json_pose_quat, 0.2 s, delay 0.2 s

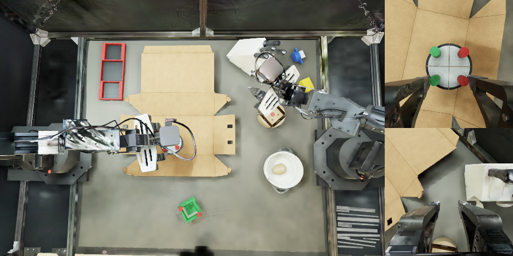R 216 -158 116, 43 50 -75, 78 -62 3, 28. L 33 114 112, 1 -40 -91, -98 -19 7, 50. Camera 4 4 860, 10 3 -99, 2 -100 -3
{"right": {"position": [0.216, -0.158, 0.116], "rotation": [0.138, -0.840, -0.412, -0.324], "gripper": 0.028}, "left": {"position": [0.033, 0.114, 0.112], "rotation": [0.155, 0.759, -0.617, 0.136], "gripper": 0.050}}

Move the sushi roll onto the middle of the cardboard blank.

{"right": {"position": [0.216, -0.159, 0.116], "rotation": [0.139, -0.841, -0.412, -0.323]}, "left": {"position": [0.066, 0.095, 0.081], "rotation": [0.144, 0.709, -0.676, 0.141], "gripper": 0.035}}
